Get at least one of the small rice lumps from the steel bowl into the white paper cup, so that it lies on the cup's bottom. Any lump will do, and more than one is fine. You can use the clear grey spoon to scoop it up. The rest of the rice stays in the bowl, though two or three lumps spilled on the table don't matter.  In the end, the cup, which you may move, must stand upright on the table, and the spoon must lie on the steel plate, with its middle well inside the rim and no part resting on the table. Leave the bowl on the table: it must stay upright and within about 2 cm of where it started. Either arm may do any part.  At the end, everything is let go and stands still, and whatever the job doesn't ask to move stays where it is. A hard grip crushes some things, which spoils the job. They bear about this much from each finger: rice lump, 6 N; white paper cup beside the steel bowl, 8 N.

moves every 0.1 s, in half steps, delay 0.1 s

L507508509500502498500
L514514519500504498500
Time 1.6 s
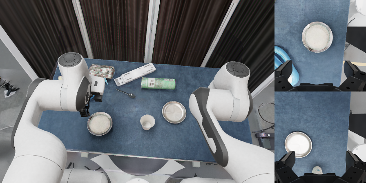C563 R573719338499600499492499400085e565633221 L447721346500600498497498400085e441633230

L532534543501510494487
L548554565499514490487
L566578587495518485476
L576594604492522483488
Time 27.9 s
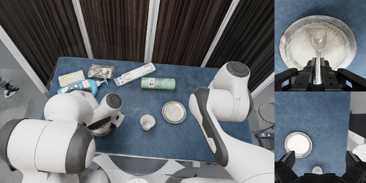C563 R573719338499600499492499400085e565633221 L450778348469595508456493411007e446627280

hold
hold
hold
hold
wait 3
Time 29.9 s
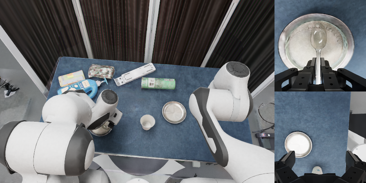C563 R573719338499600499492499400085e565633221 L450778348475597503458492410007e445627278

L499502506494504479493
L497502506494506477493
L497502508496506478493
L495500508498506476493
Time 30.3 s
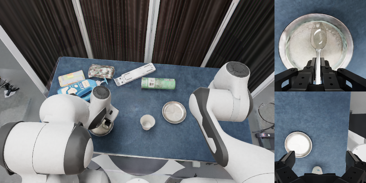C563 R573719338499600499492499400085e565633221 L449778348485599498457492410007e445627279

L493500507500504478493
L491500507500504480493
L491500509502504482493
L493500509503504486493
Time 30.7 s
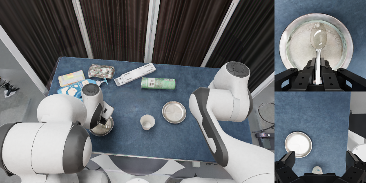C563 R573719338499600499492499400085e565633221 L449778348497600495456495410007e444627279

L495500510503504490493
L497500510505504494493
L497500508504504496493
L497500508
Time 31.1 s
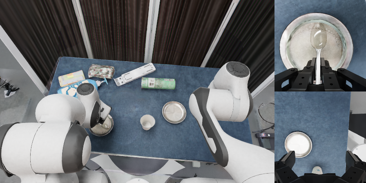C563 R573719338499600499492499400085e565633221 L448778348501600495455496411007e443627279

L497500508
L497500506
L498500504
hold
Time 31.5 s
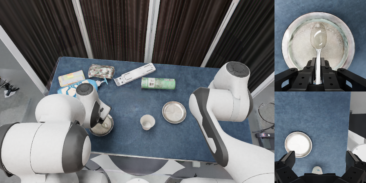C563 R573719338499600499492499400085e565633221 L448778349502600497454498411007e443627279

hold
hold
hold
L498496500498500498493
L496492502499500494493
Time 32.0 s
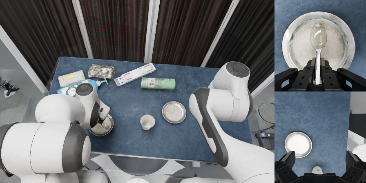C563 R573719338499600499492499400085e565633221 L448778349502600497454498411007e443627278

L492478501495500487493
L492464501494500483493
L504448504492500481493
L517436510492502481493
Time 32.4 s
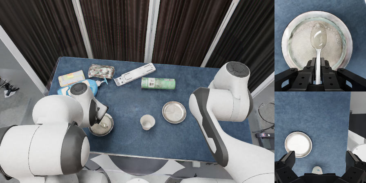C563 R573719338499600499492499400085e565633221 L446775349509599495454500411007e442626275

L545434514491506485493
L565438514491508487493
L585452514493510491493
L597464515493512493493
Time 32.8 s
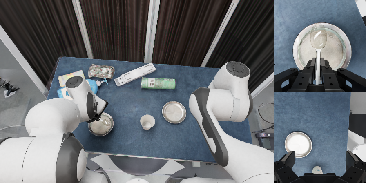C563 R573719338499600499492499400085e565633221 L452767350516598493452501412007e442625270

L607476514494512497493
L611484517494512499493
L613490517496510504493
L613494519496510504493
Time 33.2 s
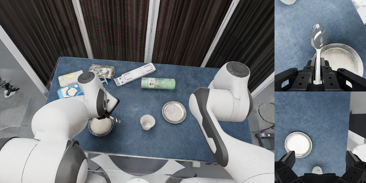C563 R573719338499600499492499400085e565633221 L467763352517598492445503417007e443625268

L611500521495510506493
L610506525495510506493
L608510527495510508493
L606512528495508510493
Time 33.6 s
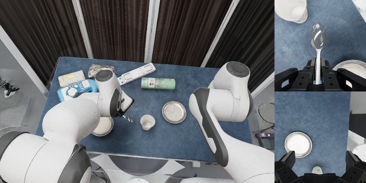C563 R573719338499600499492499400085e565633221 L483760353516598493439504421007e446626269

L598512528497508510493
L588514529497508512493
L572514527499508512493
L558514526499506512493
